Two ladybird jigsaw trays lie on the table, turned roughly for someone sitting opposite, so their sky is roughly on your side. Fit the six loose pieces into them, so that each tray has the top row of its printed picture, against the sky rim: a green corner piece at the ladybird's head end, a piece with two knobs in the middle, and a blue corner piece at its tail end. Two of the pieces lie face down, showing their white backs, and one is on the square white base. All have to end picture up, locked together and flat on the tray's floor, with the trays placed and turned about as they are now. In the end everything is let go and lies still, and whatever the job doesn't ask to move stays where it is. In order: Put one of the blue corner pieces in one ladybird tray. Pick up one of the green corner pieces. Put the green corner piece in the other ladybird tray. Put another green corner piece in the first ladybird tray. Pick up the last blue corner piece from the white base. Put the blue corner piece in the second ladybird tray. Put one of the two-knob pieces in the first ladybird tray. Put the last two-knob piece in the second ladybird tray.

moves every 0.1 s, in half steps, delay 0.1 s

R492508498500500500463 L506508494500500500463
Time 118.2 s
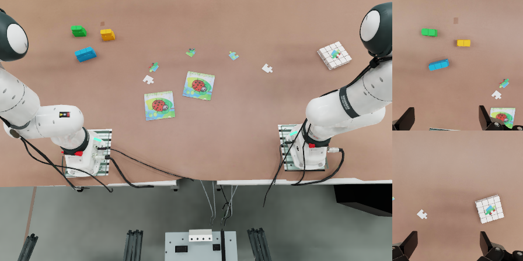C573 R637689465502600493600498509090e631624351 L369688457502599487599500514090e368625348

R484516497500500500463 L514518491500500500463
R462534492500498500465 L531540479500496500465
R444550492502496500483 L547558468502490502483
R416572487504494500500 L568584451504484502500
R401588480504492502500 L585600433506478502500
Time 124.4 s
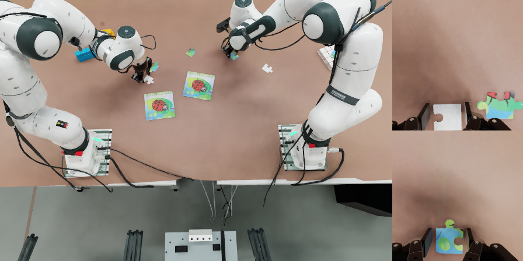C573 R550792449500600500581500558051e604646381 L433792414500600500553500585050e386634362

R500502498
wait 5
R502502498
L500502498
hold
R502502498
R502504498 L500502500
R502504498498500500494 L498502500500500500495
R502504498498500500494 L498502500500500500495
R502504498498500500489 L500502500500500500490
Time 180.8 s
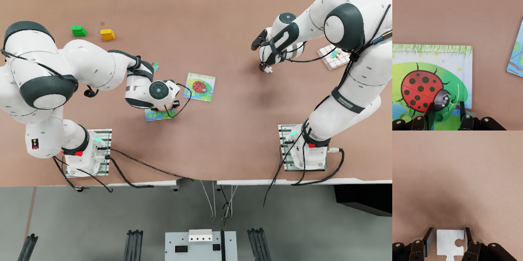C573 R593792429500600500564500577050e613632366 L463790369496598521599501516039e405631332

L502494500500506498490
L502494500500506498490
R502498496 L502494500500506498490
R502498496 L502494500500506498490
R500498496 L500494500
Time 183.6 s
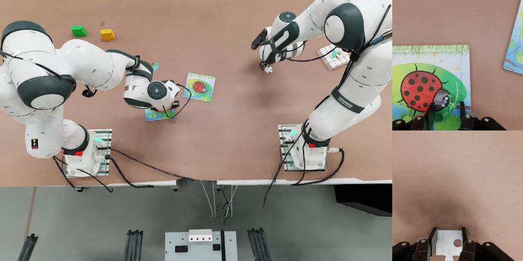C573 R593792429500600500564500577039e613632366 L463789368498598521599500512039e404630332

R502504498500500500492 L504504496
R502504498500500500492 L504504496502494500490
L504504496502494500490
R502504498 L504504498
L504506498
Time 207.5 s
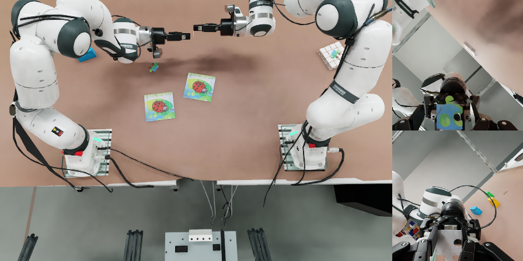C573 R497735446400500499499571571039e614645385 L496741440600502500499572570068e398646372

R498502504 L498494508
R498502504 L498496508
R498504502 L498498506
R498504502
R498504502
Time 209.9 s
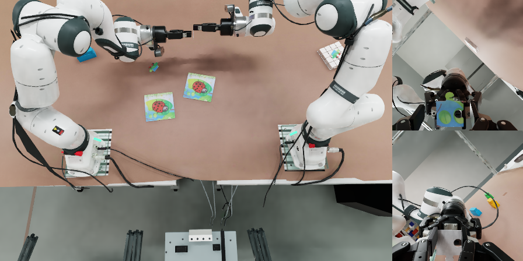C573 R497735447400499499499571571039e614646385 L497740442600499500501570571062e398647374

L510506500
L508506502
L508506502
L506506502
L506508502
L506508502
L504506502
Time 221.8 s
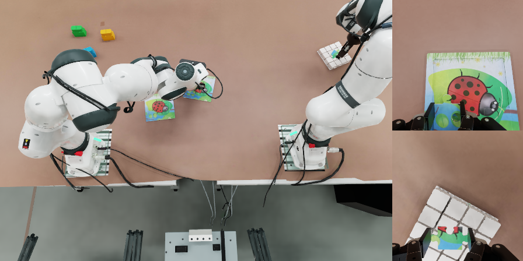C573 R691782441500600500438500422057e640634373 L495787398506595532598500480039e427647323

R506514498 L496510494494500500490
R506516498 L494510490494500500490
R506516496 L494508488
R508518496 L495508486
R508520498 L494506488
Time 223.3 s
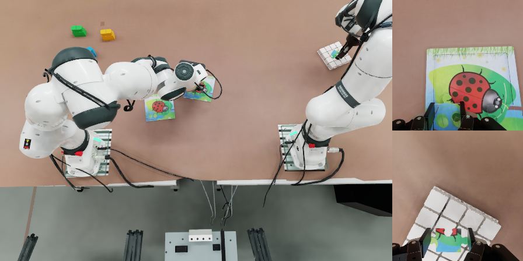C573 R691784441499600501438500422049e640635374 L494789396506595529598500479039e427647324

R502514502 L498496496
R502510504 L500496496
R504506504 L500496496
R504504506 L502498498
R504502506
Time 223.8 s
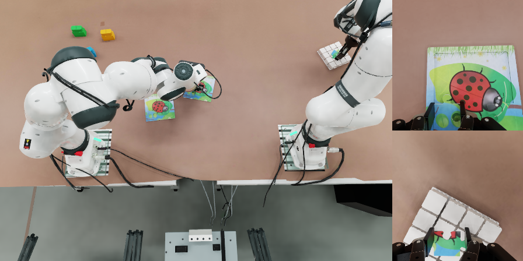C573 R690786440500600500438500421048e640636375 L494789396506596529598500479039e427646325

R504502506
R504502506
R504502506
R504502504
R504502504
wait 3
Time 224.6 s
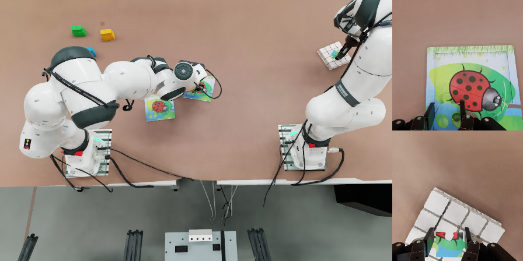C573 R691786441500600500438500421048e640636376 L494789396506596529598500479039e427646325

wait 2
R498500498500500500494 L500500500
R498500498500500500494 L500500498
R498500498500500500489 L498500498
R496502496498500502495 L498500496
R496502496498500502490 L496500496
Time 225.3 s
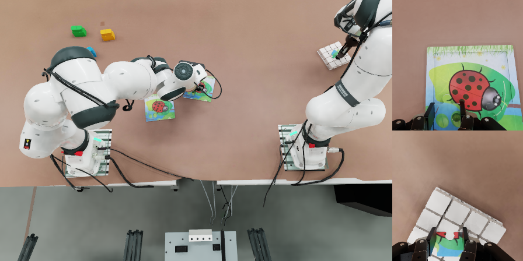C573 R691786442500600500438501421039e640636376 L494789396506596529598500479039e427646324

R496504496498500502492 L494500498
R496504496498500502491 L494502498
R496504496498500502491 L492502498
R496504496 L492502496
R496504496 L492502496
R496504496 L492502496
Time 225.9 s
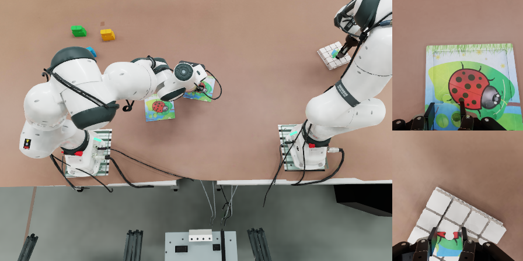C573 R691786442500600500438501421039e640636376 L494789395506596529598500479039e427646324

R496504496 L490500496
R496504496 L490500498
R496504496 L490500498
R496504496 L490500498
R496504496 L490500498
R496504496 L490500498
R496504496 L492500498
R496504496 L492500498
R496504496 L494500500
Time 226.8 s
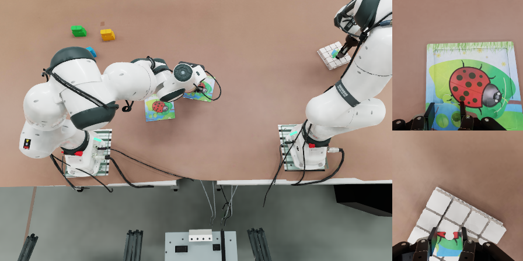C573 R691786442500600500438501421039e640636376 L493789394506596529598500479039e426646324

R496504496 L496500500
R496504496
R496504496
R496504496
R496504496
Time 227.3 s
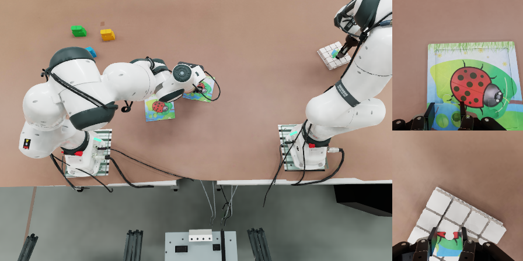C573 R691786442500600500438501421039e640636376 L493789394506596529598500479039e426646324

R496504496
R496504496
R496504496 L500500500
R496504496
R496504496
R496504496
R496504496
R496504496
R496504496
R496504496
R496504496
R496504496
R496504496 L500500498
R496504496
R496504496
R496504496
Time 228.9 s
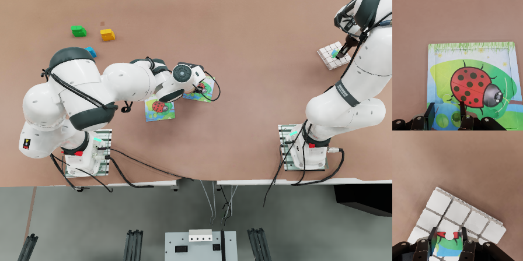C573 R691786442500600500438501421039e640636376 L493789394506596529598500480039e426646323

R496504496
R496504496
R496504496
R496504496
R496504496
R496504496
R496504496
R496504496
R496504496 L500500500500498500514
R496504496 L500500500500498500510
R496504496 L500500500500500500510
R496504496
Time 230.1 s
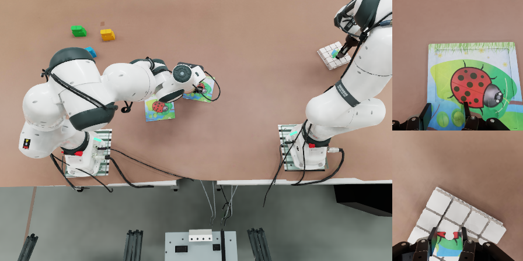C573 R691786442500600500438501421039e640636376 L493789394506596529598500480049e426646323

R496504496
R496504496
R496504496
R496504496
R496504496
R496504496
R496504496
R496504496
R496504496
R496504496
R496504496
R496504496
R496504496
R496504496
R496504496
R496504496
R496504496
R496504496
R490494494 L498490502
R484484491 L496478502500498500500
R457474484498496502490 L479458515496490498500
R431462477498492502490 L463440525494482496500
R387452465500484500490 L426434543488468494500
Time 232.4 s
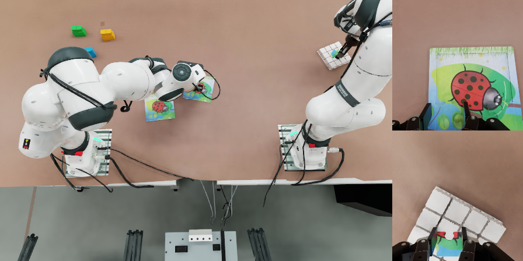C573 R690786442500600500438500422039e639636375 L492787396507595530598499481049e425644324

R354442452500476500490 L400434556484458493500
R326438437504470500490 L369446571478446491500
R311436428506466500490 L355458582476438489500
R305442422508460500490 L346476590473430487500
R303448420510454502490 L348490594473426485500
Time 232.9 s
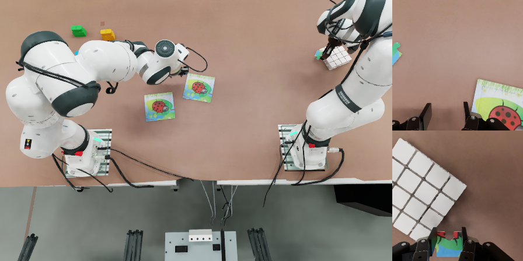C573 R661780436501600498452498412039e633629363 L469777413502597523599494514049e414636332

R301454424510450502490 L358508588475424487500
R303460426510446502490 L370522585475424487500
R305464432510442500490 L401536566476426489500
R304466440512440500490 L432546555478428491500
R308470440512436500490 L466550541480432495500
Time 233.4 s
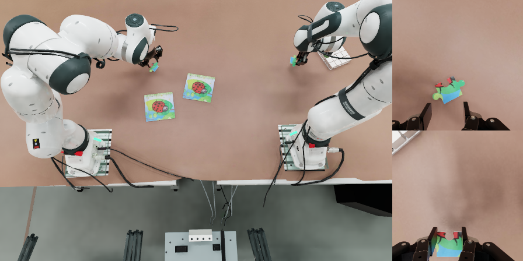C573 R628777426500600500479500402039e630623350 L443779428501599511583493555049e408635342

R310472440510434500490 L491554532482438499500
R317474430510432500490 L509552522486448501500
R323476425510430498490 L517548519488456502500
R325478425512426498490 L519538515492470500500
R327478429512426498490 L517530513494480498500
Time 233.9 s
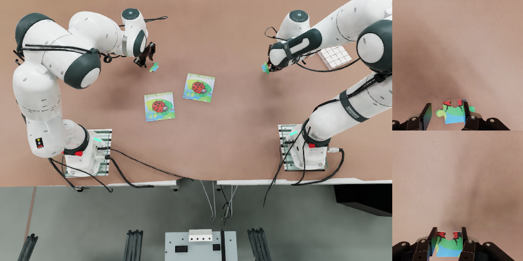C573 R591775416499600502520502402039e624622344 L437785432499600503560499580049e412639348

R327480435512424498490 L518524511494488498500
R324480443512424496490 L516518509494490498500
R322486453510422494490 L518514507494492496500
R318494457510424494490 L518514507496494496500
R318504457506424492490 L518514507496494496500
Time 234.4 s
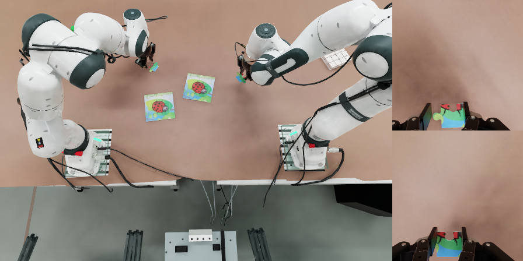C573 R553771402497600509563509423039e615623343 L437787432498600502556500583049e414641349

R316510456506426490490 L518514507496494496500
R316514458506428488490 L514512507
R314516458506430488490 L508510506
R314516458506432488490 L504506504
R311516460508434488490
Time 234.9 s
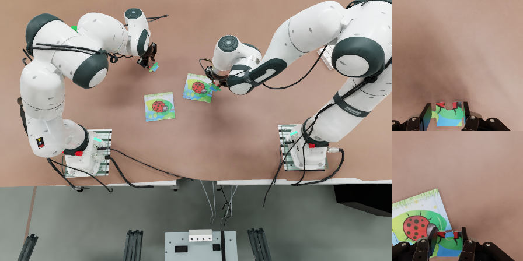C573 R522772392496599510588508453039e603628348 L439788433500600500554500584049e415642350

R311516460508438488490
R309518462508442488490 L498496498
R309522460508446490490 L498496498
R307524462510450490490 L498496498
R313530462510456492490 L498496498
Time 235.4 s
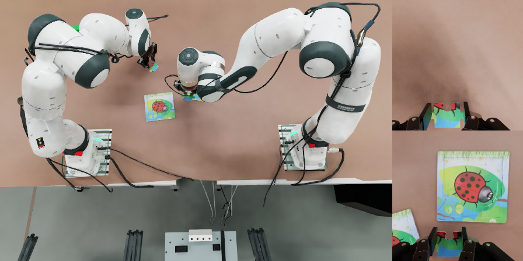C573 R484775380496599510599505487039e583641354 L439789433499600500554500584049e416643350

R317532461510460492490 L498496498
R341536467510466492490 L498496498
R363538472510470494490 L498496496
R405538482510478494490 L500496496
R438536491510482496490 L500496496
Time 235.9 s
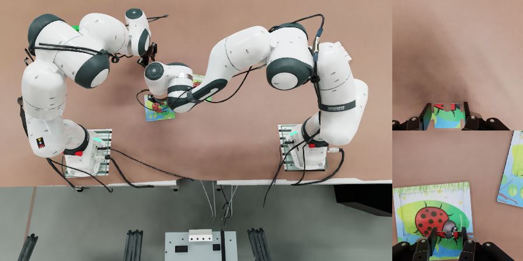C573 R460781371497599510600503503039e567657354 L439789434499600500554500584049e416643350

R466526499510486496490 L500496496
R482514503512488496490 L500496496
R490504506512490496490 L500496496
R492496504512490498490 L500496496
R494494506512490498490 L498498496
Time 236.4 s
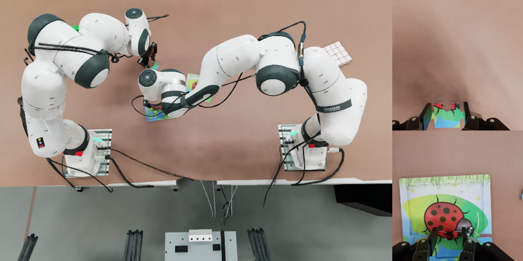C573 R455787368497599510600502506039e562665354 L440789434500600500554500584049e416643350

R494494506512492498490 L498500496
R494494508512492498490 L498500496
R494494508512492498490
R494494508512492498490
R494494510512492498490
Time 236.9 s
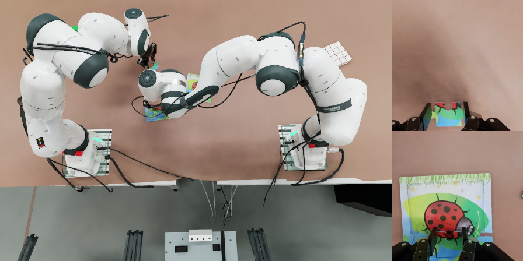C573 R455787368497599510600502507039e562665353 L439789433500600500554500584049e415643350

R494492510512492498490
R496494508510494498490
R496494506506496498490
R500496504
R500498504
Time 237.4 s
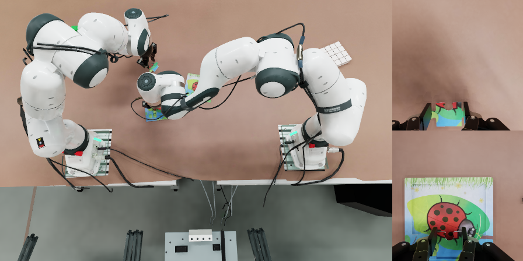C573 R454787369497599515599501511039e562665352 L439789433500600500554500584049e415643350

hold
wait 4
R500502496 L500502502
R498500492502500502490 L500506502
R496500490 L498508504
R496500488 L498510506
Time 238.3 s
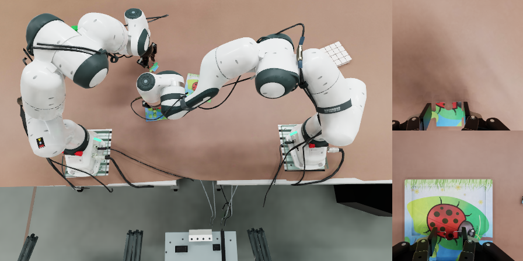C573 R454787369498599515599501511039e561665352 L439789433500600500554500584049e415643350

R496502488 L498512506
R498504490 L498514506
R498506492 L498516506
R500506494 L498518506
R500508494 L496518508
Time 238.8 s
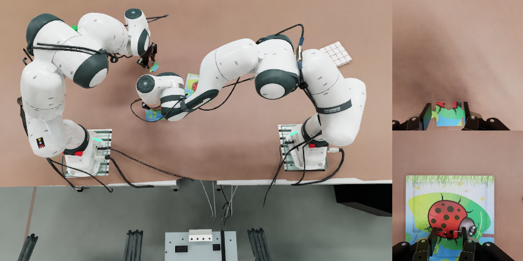C573 R454787367498599515599500511039e561665351 L440789433500600500554500584049e415643350

R498508494 L496520510
R498506494 L496520510
R498504496 L496520512
R496502496 L494522512
R496500498 L493522514
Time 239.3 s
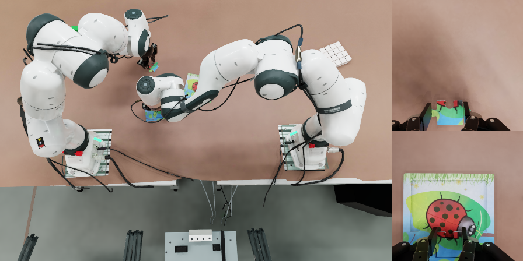C573 R454788367498599515599500511039e561666351 L440789432500600499555500584049e415643350

R496500498 L493524514
R496500498 L493524514
L495522514
L496520512
L496520512
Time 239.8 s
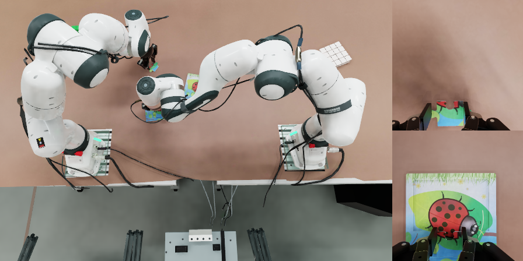C573 R453788367497599516599501510039e561666351 L440790432500600499555500584049e415643350

R504502500 L496518512
R506500500 L496518512
R506500498 L496516510
R504498498 L498512510
R504498500 L502506508
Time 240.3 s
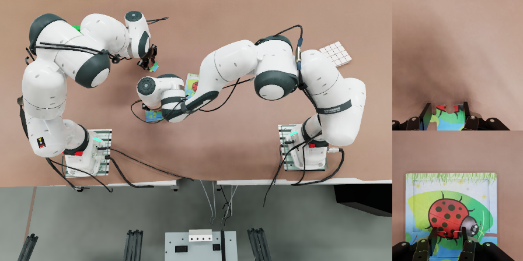C573 R453789367497599516599502510039e561666351 L439792432500600500554500584049e416644351

R502496500 L506500506
R502496500 L506498504
R502496500 L504498502
R502496500
R502496500
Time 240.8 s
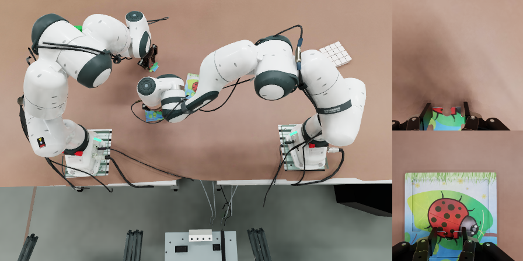C573 R453789367497599516599502510039e561666351 L439792434500600501554500584049e417645352

R502496500
R502496500
R502496500
R502496500
R502496500
R502496500
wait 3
